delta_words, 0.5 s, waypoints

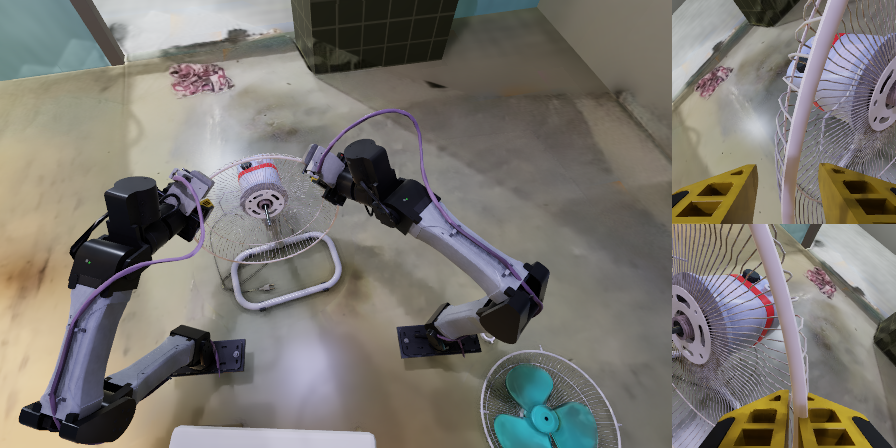R -46 610 472, -67 42 61, 47 -41 79, 2. L -297 601 401, 16 53 83, 81 42 -42, 35. Camera 1088, -1 87 49, 100 1 0

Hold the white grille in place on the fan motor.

R right 0 tipaway 0 close 2 L right 4 down 1 away 7 tipaway 1 cw 1 tipright 1 close 1
